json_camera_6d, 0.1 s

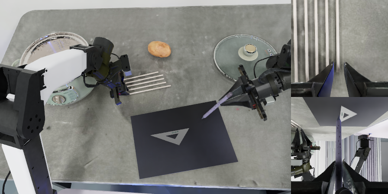R 218 13 647, -86 37 34, 16 85 -51, 9. L -67 -19 817, 46 37 80, 20 84 -50, 15. Camera 720, -7 -49 -87
{"right": {"position": [0.218, 0.013, 0.647], "rotation": [0.477, 0.384, 0.791, 0.163, 0.845, -0.509], "gripper": 0.009}, "left": {"position": [-0.067, -0.019, 0.817], "rotation": [0.864, -0.395, -0.313, 0.201, 0.840, -0.505], "gripper": 0.015}}

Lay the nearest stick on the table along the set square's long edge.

{"right": {"position": [0.218, 0.013, 0.647], "rotation": [0.478, 0.383, 0.791, 0.163, 0.846, -0.508], "gripper": 0.000}, "left": {"position": [-0.067, -0.014, 0.825], "rotation": [0.863, -0.395, -0.316, 0.198, 0.839, -0.506], "gripper": 0.015}}
